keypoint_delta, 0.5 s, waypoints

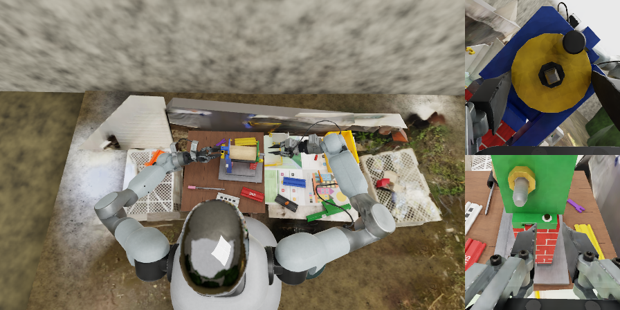R 182 1101 407, -86 50 9, 10 -2 99, 23. L -58 1094 398, 97 -19 11, -5 -69 -72, 70. Camera 1337, 0 94 33, 100 0 0

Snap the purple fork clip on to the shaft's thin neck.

R500500500500500495500500504 L501500499500484484502515514
